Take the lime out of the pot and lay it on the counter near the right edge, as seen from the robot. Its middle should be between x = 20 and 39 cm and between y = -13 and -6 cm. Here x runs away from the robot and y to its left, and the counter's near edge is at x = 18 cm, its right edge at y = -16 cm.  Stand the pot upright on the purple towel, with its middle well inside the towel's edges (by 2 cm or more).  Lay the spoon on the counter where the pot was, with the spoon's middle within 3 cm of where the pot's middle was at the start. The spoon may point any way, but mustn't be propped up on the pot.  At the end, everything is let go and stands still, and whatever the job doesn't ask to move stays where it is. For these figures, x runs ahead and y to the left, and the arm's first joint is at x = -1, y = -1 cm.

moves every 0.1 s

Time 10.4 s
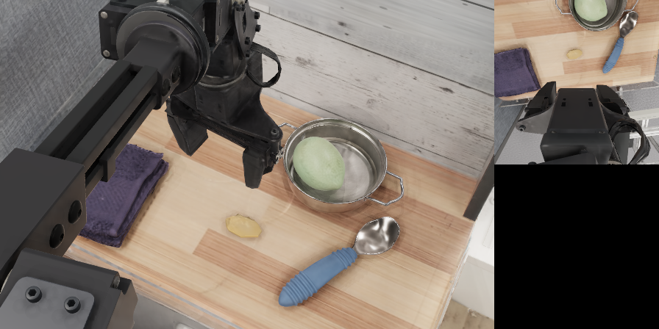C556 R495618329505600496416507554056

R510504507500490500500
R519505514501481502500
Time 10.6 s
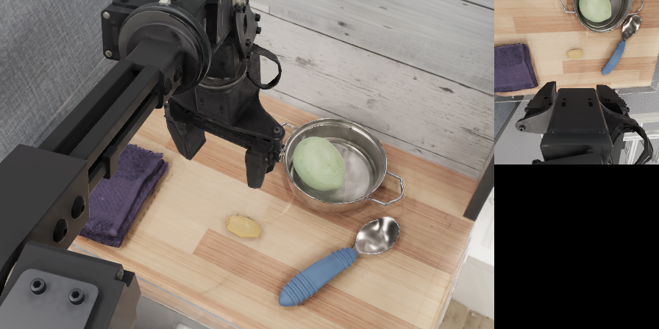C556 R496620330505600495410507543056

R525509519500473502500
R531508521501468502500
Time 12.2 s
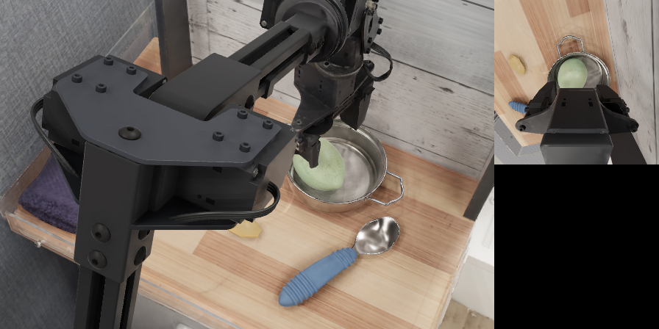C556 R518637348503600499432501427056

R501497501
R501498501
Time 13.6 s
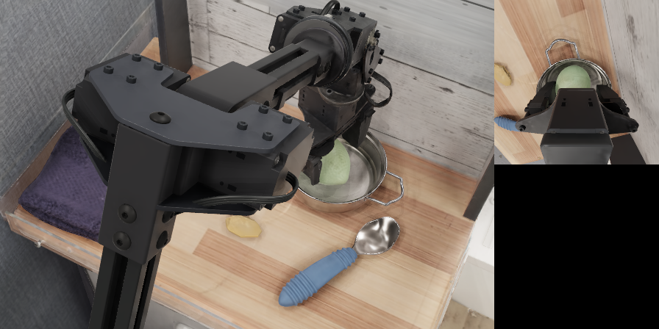C556 R519646349502600502430503428056

R500507497
R500503497
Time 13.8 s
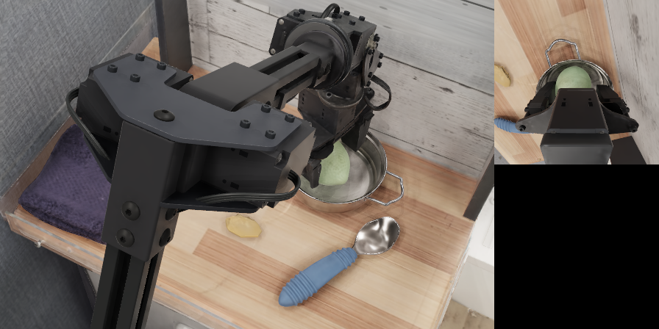C556 R519647349502600501430502428056

R499503498
R499503498
R500503497
R500502498
hold
R499502498
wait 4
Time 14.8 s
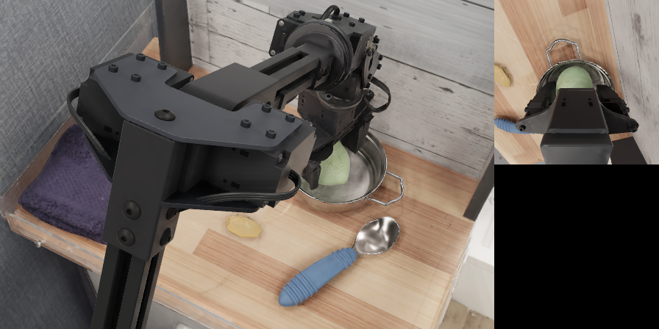C556 R519647349502600501430502428056

R500500500500501501476
R500500500500500500476
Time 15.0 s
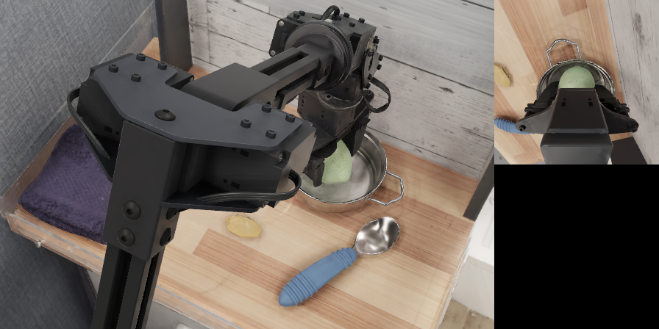C556 R519647349502600501430502428045

R501500500500500500486
R500500500500500500489
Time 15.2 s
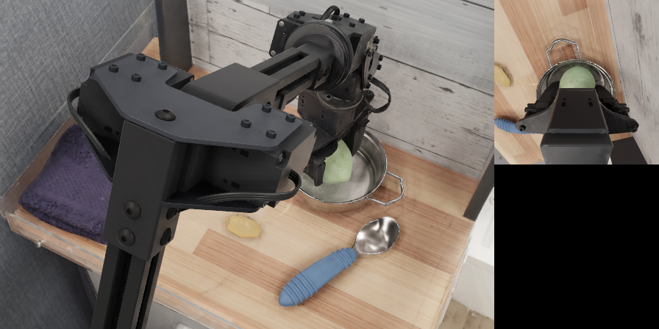C556 R519647349502600501430502428044

R500500500500500500489
R500500500500500500489
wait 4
R500489500
R500477500
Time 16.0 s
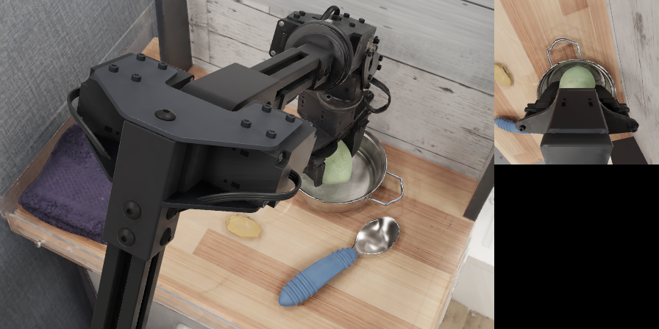C556 R519647348501600499430500428044

R501460499
R503445500
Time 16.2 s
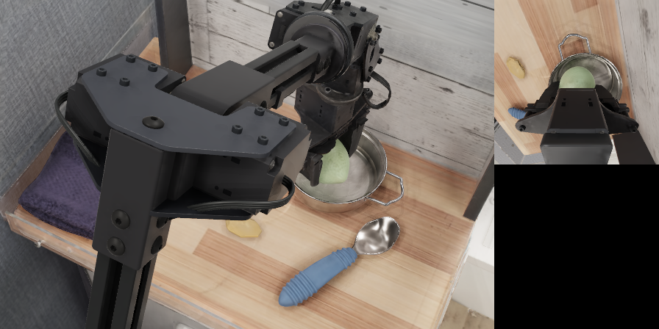C556 R517641345498600495430495429044

R508453488503500498490
R514466477504500498490
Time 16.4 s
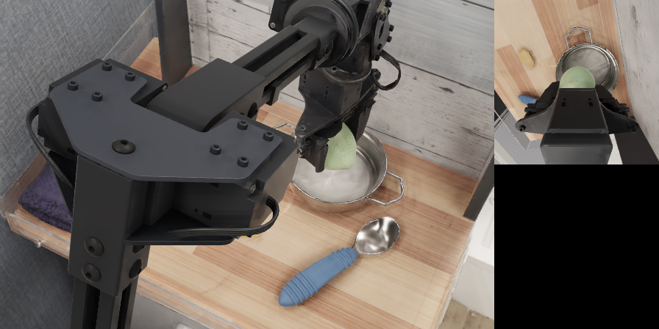C556 R519633344500600498431499428044

R520481459503501498490
R522492445
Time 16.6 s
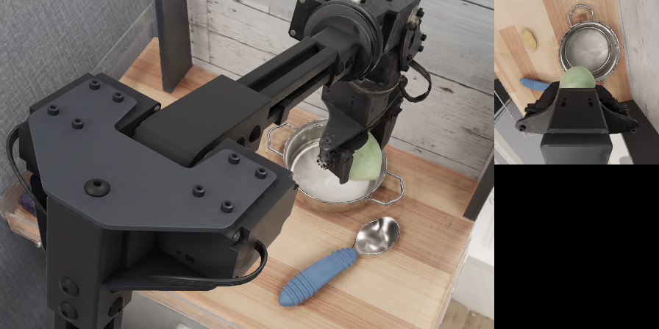C556 R523630336500600499431499427044

R521499442
R522499444
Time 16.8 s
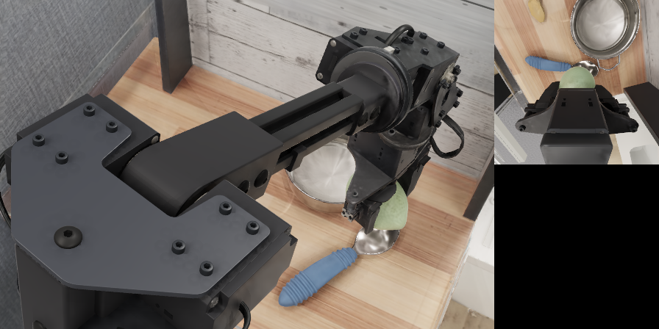C556 R528631324500600499431499427044

R517512458
R511525472
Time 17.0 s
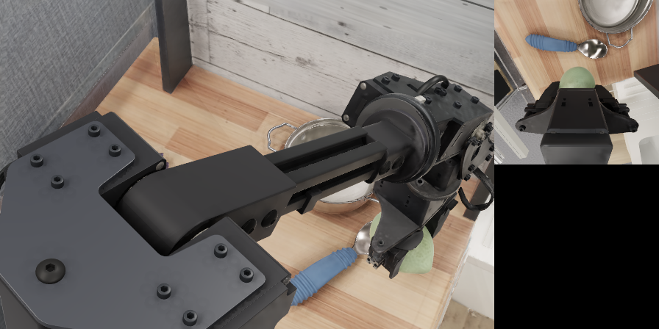C556 R532634317502600501430502429044

R504535487
R500540495
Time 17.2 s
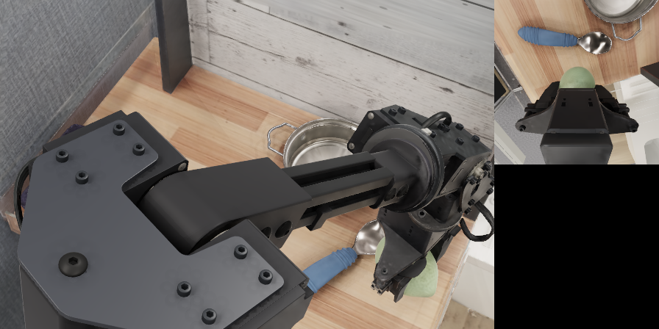C556 R533640316503600502429504429044

R498533498
R498521498
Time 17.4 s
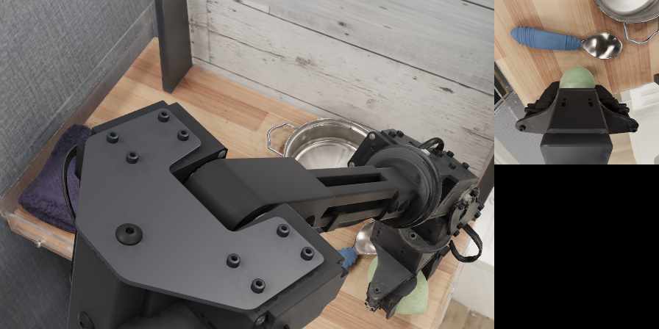C556 R532647315502600501429502429044

R500509500
R500503500
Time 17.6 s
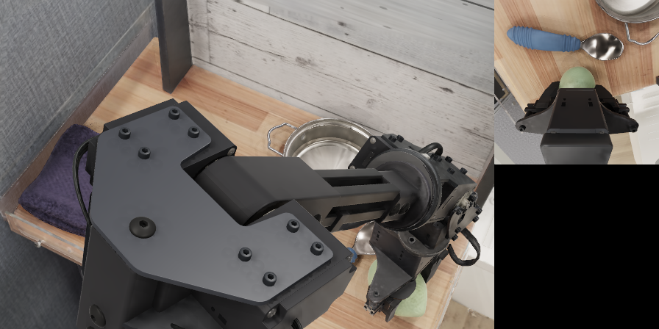C556 R532648315502600501430502429044

hold
hold
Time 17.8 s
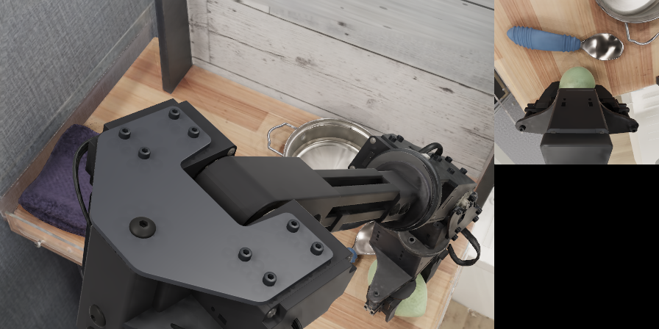C556 R532648315502600501430502429044

R500501500500499500514
R500501500500499500513
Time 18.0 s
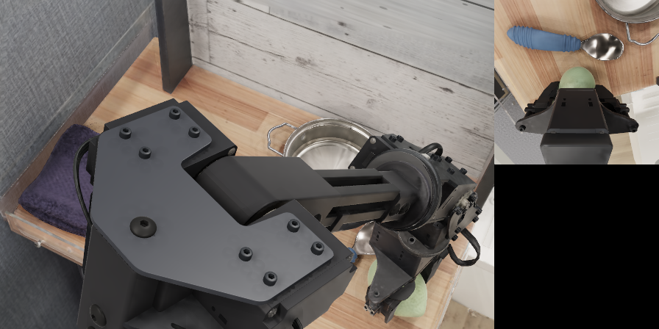C556 R532648315502600501430502429050

R500501500500500500510
hold
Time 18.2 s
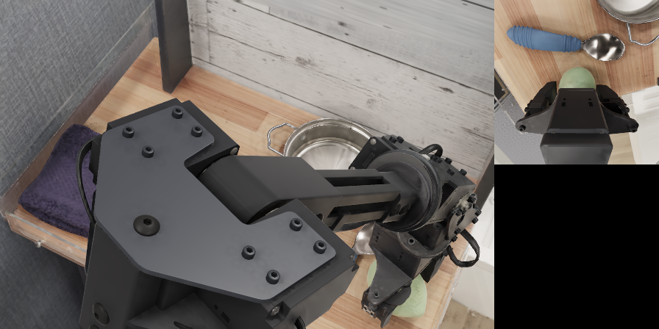C556 R532648315502600501430502429055

hold
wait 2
R500487500
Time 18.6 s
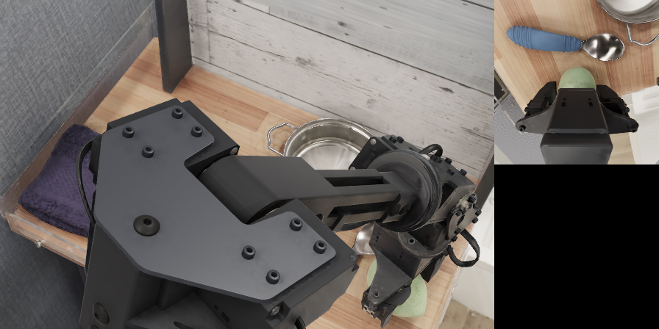C556 R532648315501600500430501429056

R500475500
R497466505
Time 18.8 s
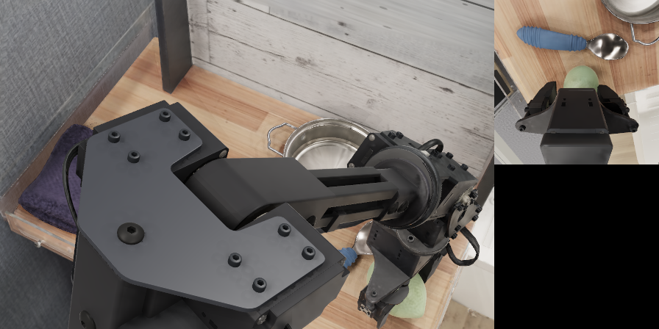C556 R531645314499600498430498429056

R497458512502500498500
R486469528503501497500
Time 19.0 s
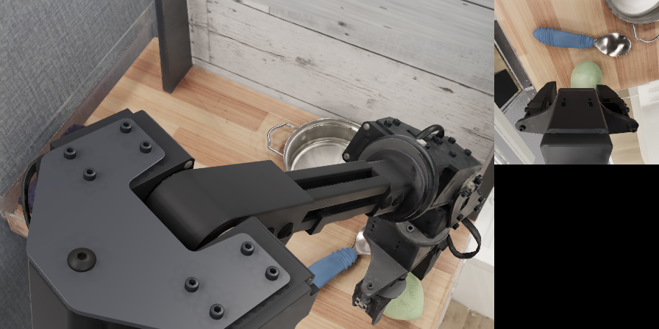C556 R529640313497600497428496431056

R478479542505502495500
R469487554505500494500
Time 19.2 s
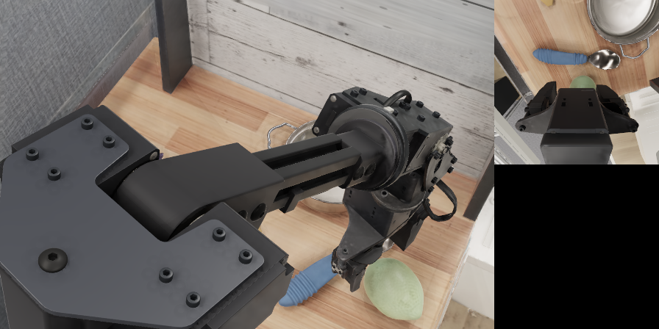C556 R524638320499600498425499434056

R466491557505500494500
R468495554505499495500
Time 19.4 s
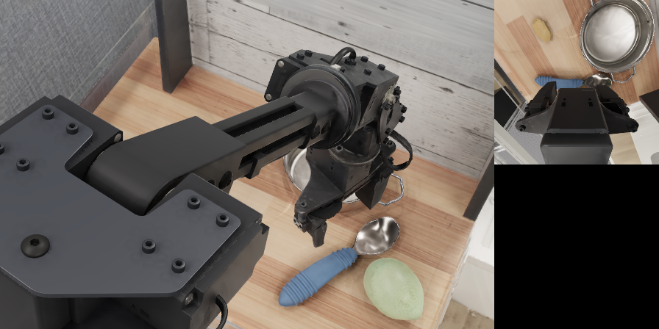C556 R517636330503600501423503436056

R471499549504498495500
R481508532502498497500
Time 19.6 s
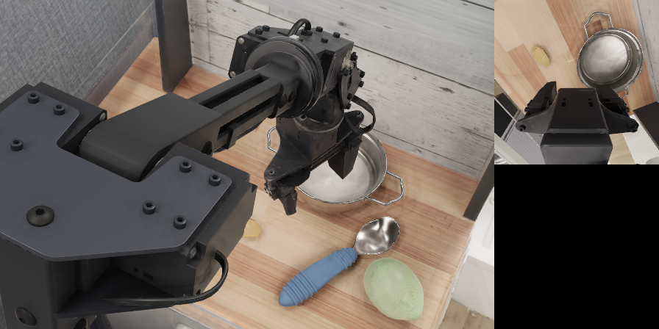C556 R512637337505600503423506437056

R490515518502497498500
R497509510
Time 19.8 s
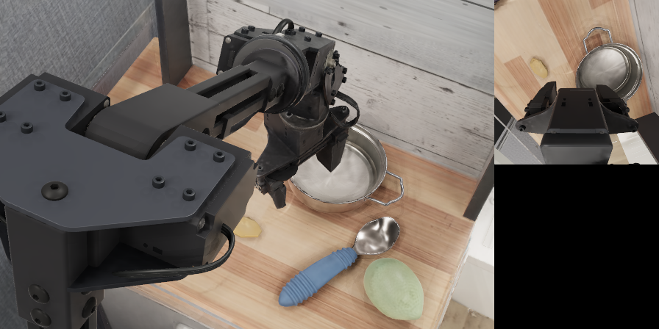C556 R511640339506600504423507436056

R499501506
R499498505
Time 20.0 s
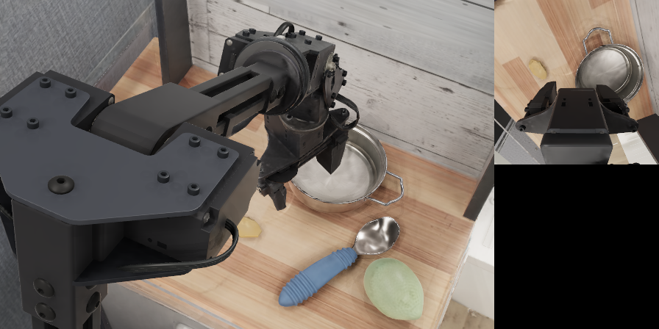C556 R511641339506600504423507436056

R499497505
R499497505
R499497505
R498498505
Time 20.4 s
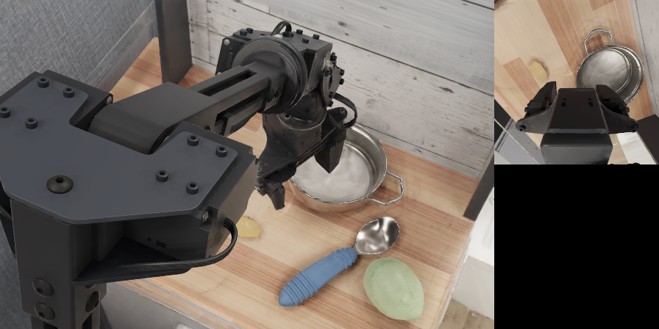C556 R511641339506600504424507436056

R499498503
R501498503
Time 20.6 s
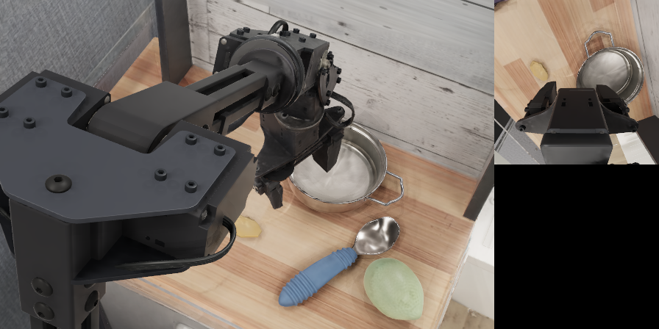C556 R511640340506600504424507435056

R501499502
hold
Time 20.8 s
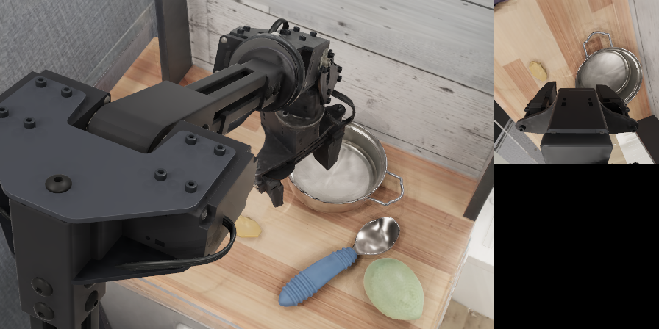C556 R511640340507600504424508435056

hold
hold
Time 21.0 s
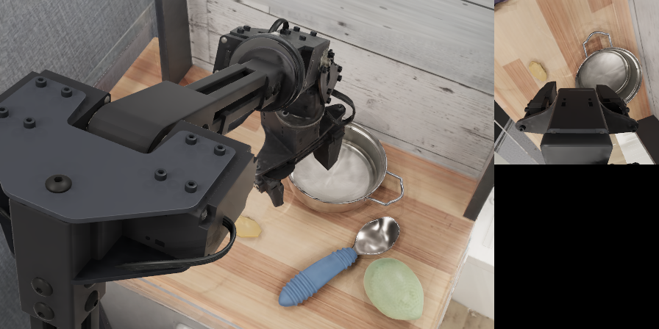C556 R511640340507600504424508435056

R502512498500500500484
R504524495500500500484
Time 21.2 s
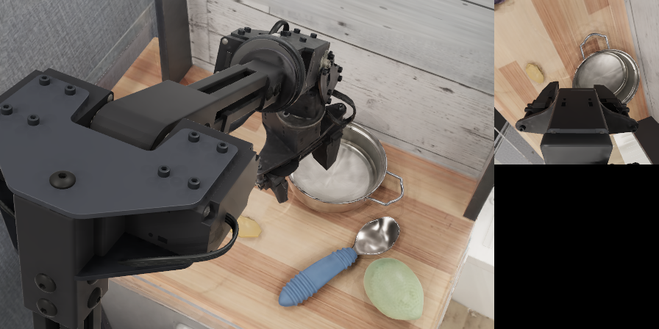C556 R512642341508599507424510436045

R503526494498500501491
R501523493497500501500
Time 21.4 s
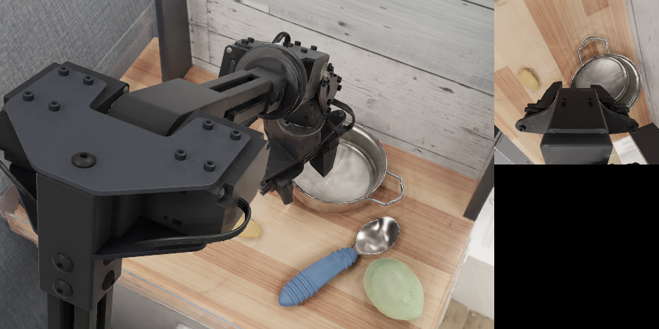C556 R512646342508599508424511435040

R500514495
R500507495
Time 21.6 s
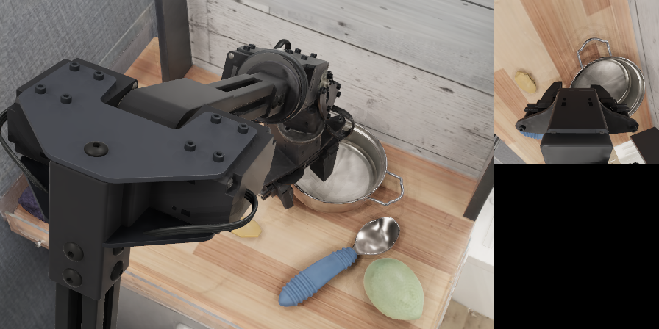C556 R512647342508599507425511435040

R500503494
R500503494
R500503495
R500503494
R500502495
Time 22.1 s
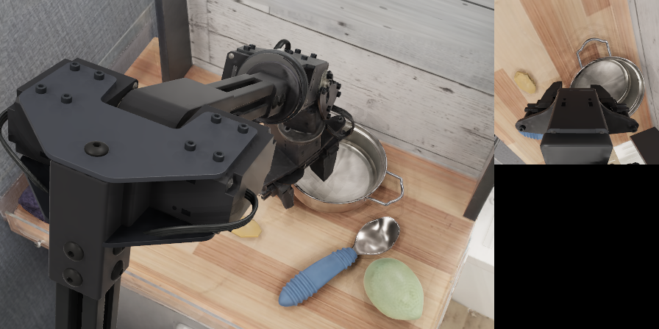C556 R512648342508599507425511435040

R500502496
R499501497
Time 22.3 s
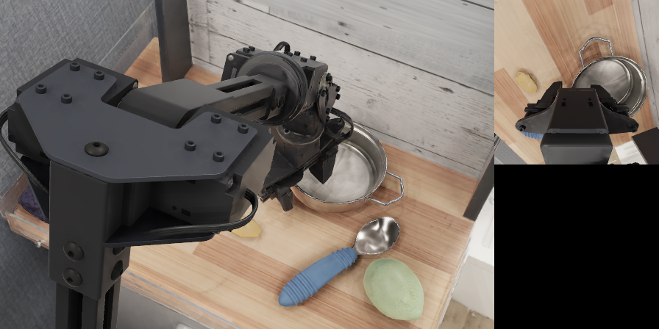C556 R512648342508599507425511435040

R500501498
hold
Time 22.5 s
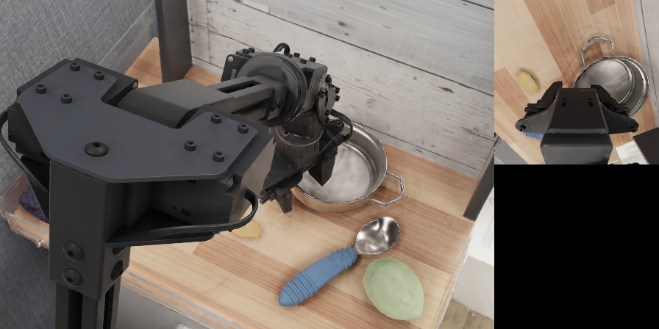C556 R512648342508599507425510435040

hold
hold
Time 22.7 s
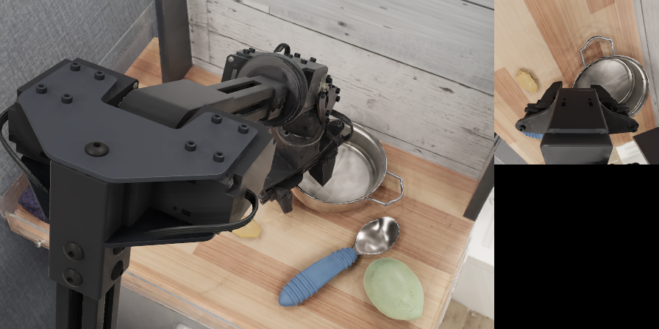C556 R512648342508599507425510435040

R500500500500500500460
R500500500500501500460
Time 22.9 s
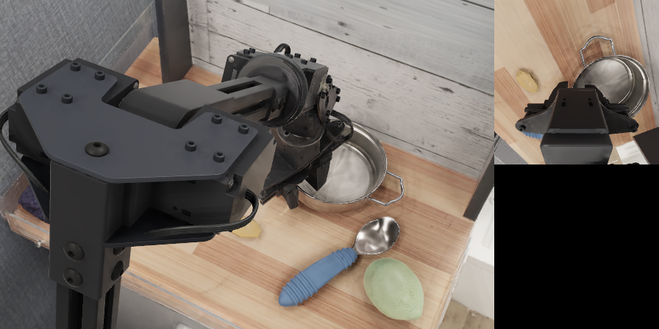C556 R512648342508599507425510435016

R501500500500500500475
R501500500500500500494
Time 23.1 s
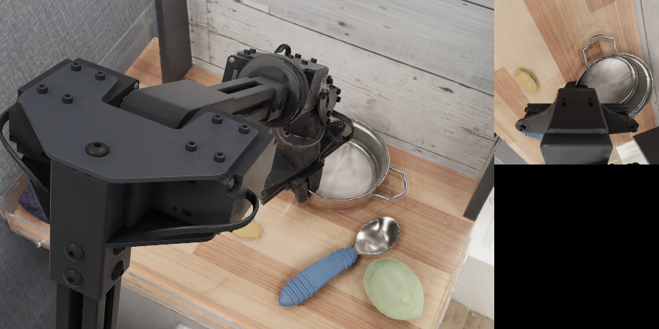C556 R512648342508599507424510435006

R500500500500500500495
R499500500500500500495
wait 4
R500487500
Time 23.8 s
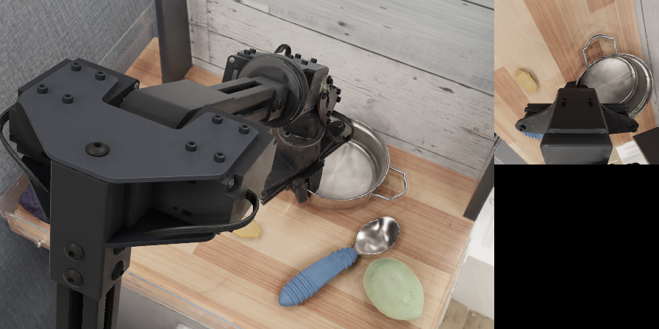C556 R512648341508599506425510435006

R500474500
R494462501
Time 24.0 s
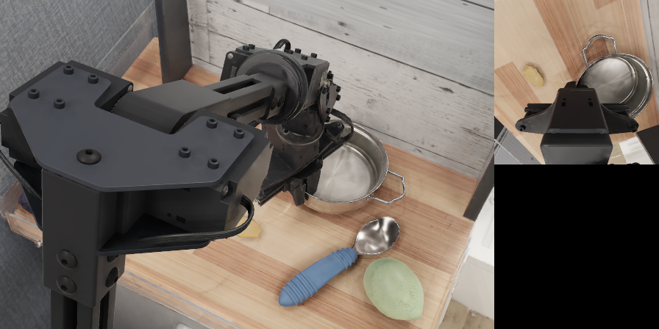C556 R511645339506600502424506435006

R490452505503501499495
R470465508504504498495
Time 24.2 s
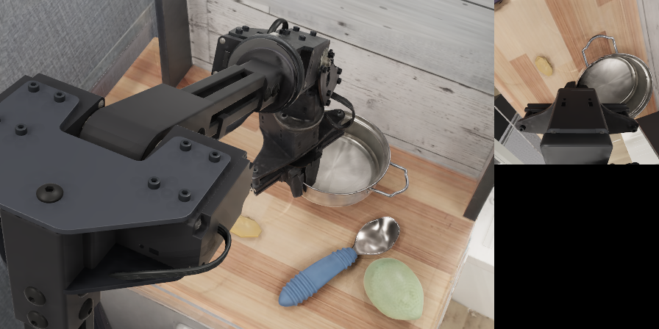C556 R510638338506600502421506439006

R451483509503506498495
R433493511502504499495
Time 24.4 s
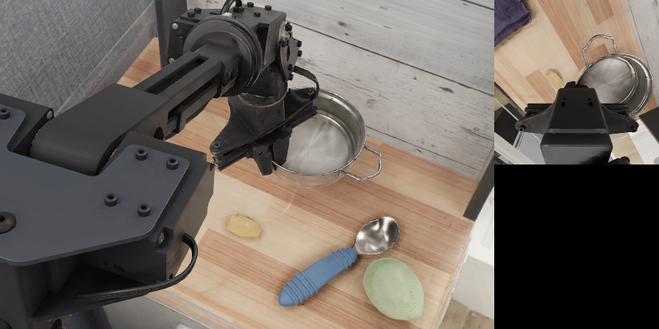C556 R500634340508600504417509445006

R426499508501505500495
R425501507501506500495
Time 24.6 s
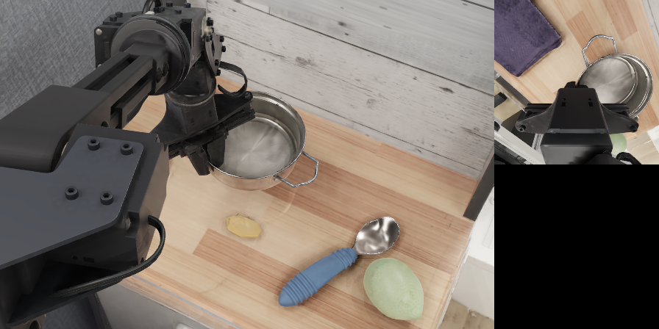C556 R487635341508600502413508452006

R425501507502506500495
R427502506502504499495
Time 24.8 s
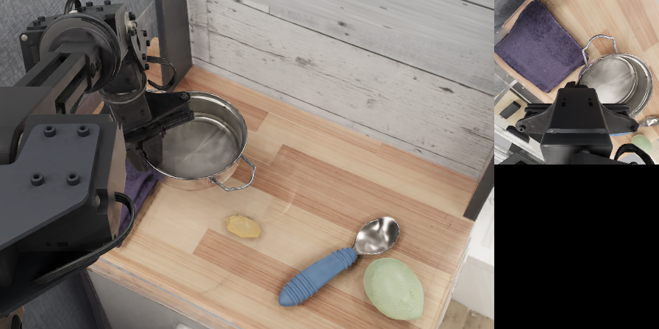C556 R477635341508600503410509458006

R427504505501503499495
R445513504
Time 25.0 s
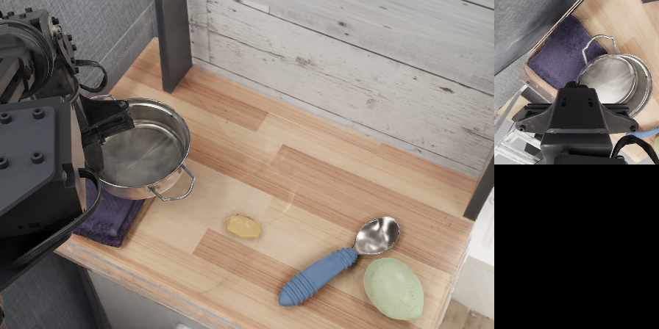C556 R461638340509600502408509462006

R463524503500497500495
R481522504
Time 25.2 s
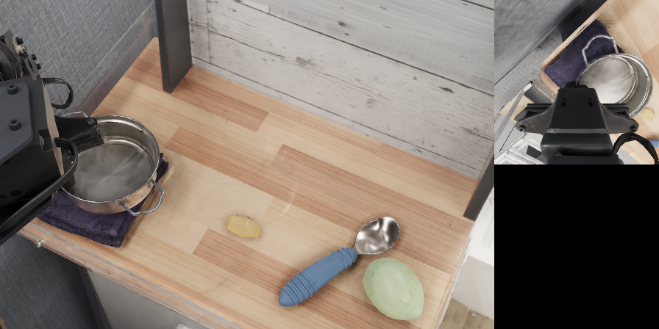C556 R456643339509600501408509461006

R492517503
R495508503
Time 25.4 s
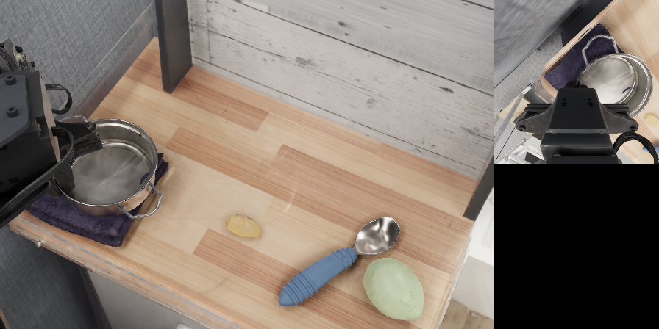C556 R456644340509600502408510461006

R495503503
R495502503
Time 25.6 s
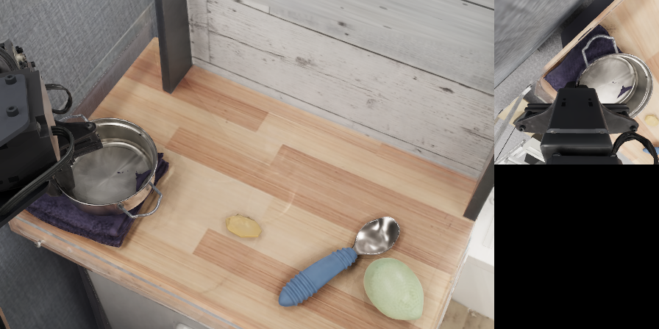C556 R456644341510600503408510462006

R496502502
R496501502
R496502501
R496502500
R497501500
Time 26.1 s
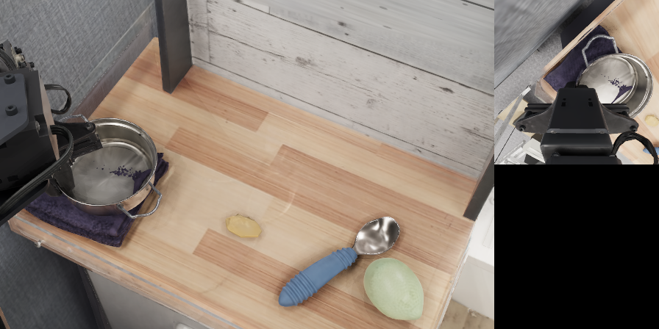C556 R456645341510599503408510462006

R498501500
hold
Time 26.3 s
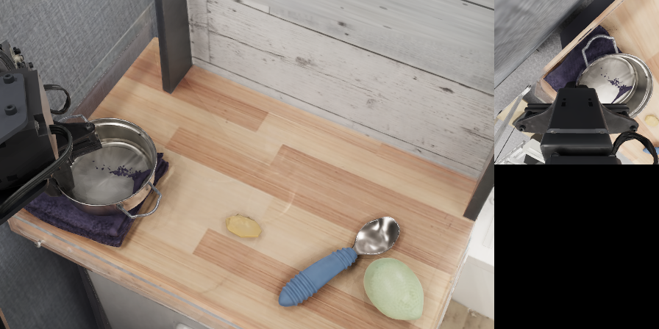C556 R455645341510599503408511462006

hold
R499501500500500500535
R500501500500500500535
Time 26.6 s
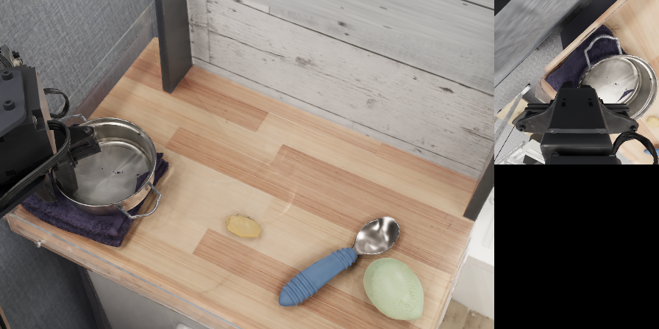C556 R455646340511599501409510460024

R500499500500500500526
R502494502502501501507
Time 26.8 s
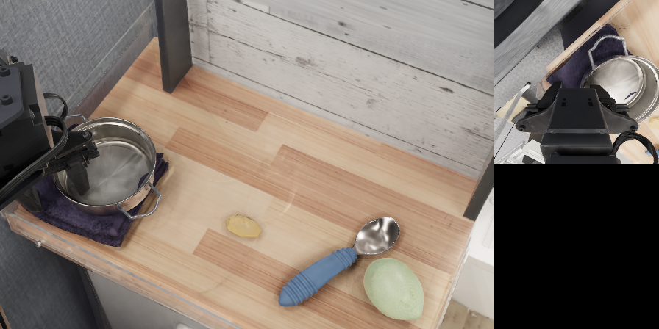C556 R455647340511599501409510460040

R502495502
R501497502
R501497501
R501485501
